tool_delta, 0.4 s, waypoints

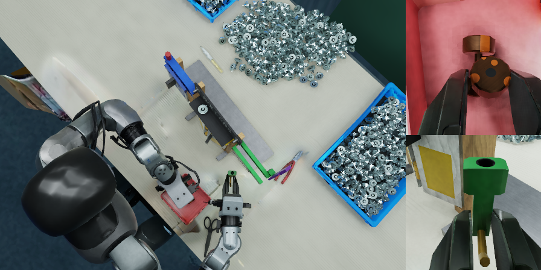R 77 913 29, 5 25 97, 100 1 -6, 11. L -57 974 -17, 34 82 -46, -81 0 -59, 23. Camera 1013, 0 99 16, 100 0 0

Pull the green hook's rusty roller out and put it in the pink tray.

R500500500500500500489 L499499500500500500515
